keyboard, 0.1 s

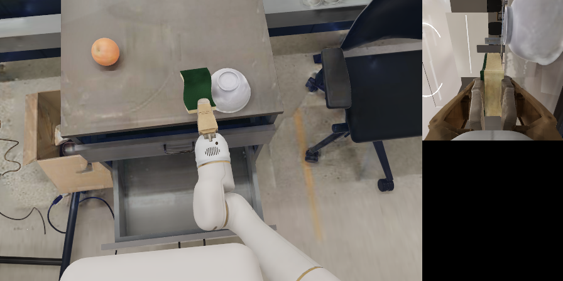R -15 840 351, -14 0 99, 0 100 0, 17. Camera 929, 0 95 30, 100 0 0

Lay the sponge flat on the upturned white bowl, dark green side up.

> d13 r3 w6 x17
